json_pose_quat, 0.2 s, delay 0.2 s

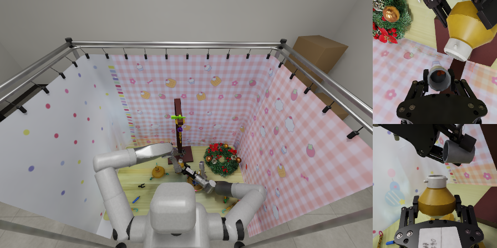R 416 5 168, 52 82 23, 80 -38 -47, 57. L 487 -5 224, 43 -37 -82, -4 91 -42, 31. Camera -113 -31 1173, 69 0 -72, 0 -100 1
{"right": {"position": [0.416, 0.005, 0.168], "rotation": [0.535, -0.602, -0.154, -0.572], "gripper": 0.057}, "left": {"position": [0.487, -0.005, 0.224], "rotation": [0.213, -0.065, 0.953, -0.207], "gripper": 0.031}}

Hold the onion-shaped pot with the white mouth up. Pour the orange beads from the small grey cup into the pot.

{"right": {"position": [0.417, 0.006, 0.168], "rotation": [0.542, -0.603, -0.145, -0.567], "gripper": 0.045}, "left": {"gripper": 0.019}}
